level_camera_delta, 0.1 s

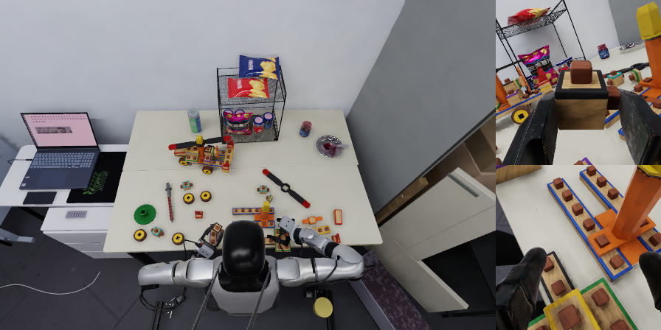R 133 1081 363, -72 57 40, 48 0 87, 70. L -104 1050 349, 52 -20 83, 83 36 -43, 42. Camera 1169, 1 85 53, 100 -2 0

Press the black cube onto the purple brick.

R500500500500500500501 L496505499492482485458
